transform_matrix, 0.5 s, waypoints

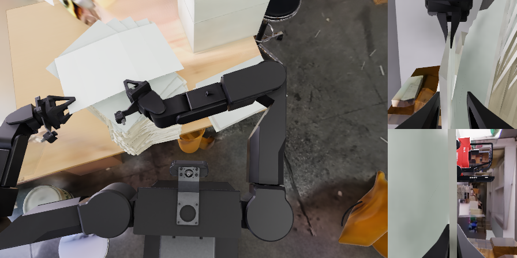R 374 206 488, 68 70 -22, 20 11 97, 5. L 309 369 474, 44 -90 0, -21 -11 -97, 29. Camera 0 -14 1223, 30 1 -95, 3 -100 0
right matrix: -0.703 0.203 0.682 0.374 0.708 0.108 0.698 0.206 0.068 0.973 -0.219 0.488; gripper: 0.005
left matrix: -0.873 -0.210 0.440 0.309 -0.428 -0.105 -0.898 0.369 0.235 -0.972 0.002 0.474; gripper: 0.029

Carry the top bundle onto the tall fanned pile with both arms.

right matrix: -0.675 0.437 0.594 0.379 0.723 0.235 0.649 0.207 0.144 0.868 -0.475 0.462; gripper: 0.032
left matrix: -0.856 -0.114 0.504 0.281 -0.500 -0.063 -0.864 0.435 0.130 -0.991 -0.004 0.513; gripper: 0.035
